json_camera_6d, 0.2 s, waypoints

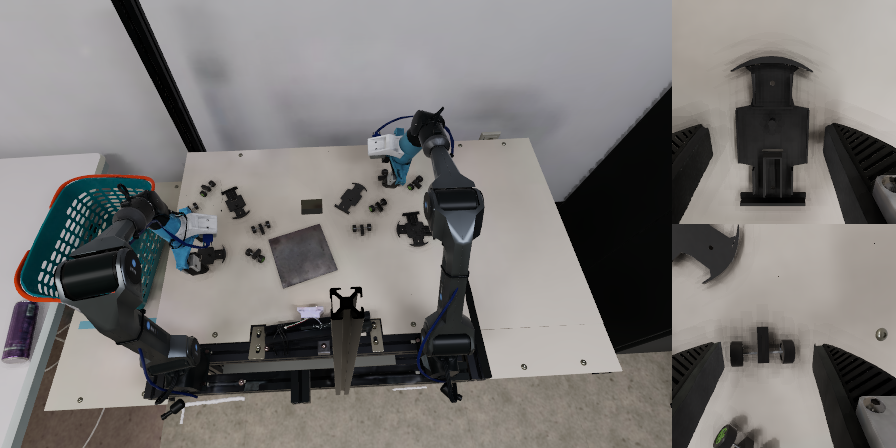R 146 -154 1096, -27 31 91, 3 -95 32, 64. L -351 78 997, 21 46 86, 16 85 -50, 75. Camera 1061, -1 -50 -86
{"right": {"position": [0.146, -0.154, 1.096], "rotation": [-0.963, -0.111, -0.247, 0.026, -0.946, 0.325], "gripper": 0.064}, "left": {"position": [-0.351, 0.078, 0.997], "rotation": [0.964, -0.240, -0.112, 0.155, 0.854, -0.496], "gripper": 0.075}}

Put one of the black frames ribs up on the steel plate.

{"right": {"position": [0.146, -0.154, 1.096], "rotation": [-0.963, -0.111, -0.247, 0.026, -0.946, 0.324], "gripper": 0.064}, "left": {"position": [-0.351, 0.083, 1.003], "rotation": [0.965, -0.239, -0.110, 0.154, 0.852, -0.500], "gripper": 0.074}}
